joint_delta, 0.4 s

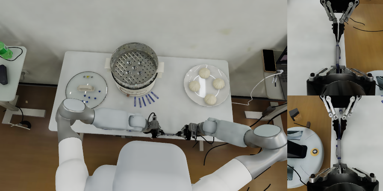R joints 31 35 -121 95 44 7 -21, 329 -219 15, 0 51 -86, 100 2 0, 5. L joints -7 -69 88 -92 -59 22 5, 329 -134 11, 1 -57 -82, -100 -1 0, 8. Camera 59 -9 1381, 35 1 -93, 7 -100 1

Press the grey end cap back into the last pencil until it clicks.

R492503504491506512496495 L500500500500500500500492
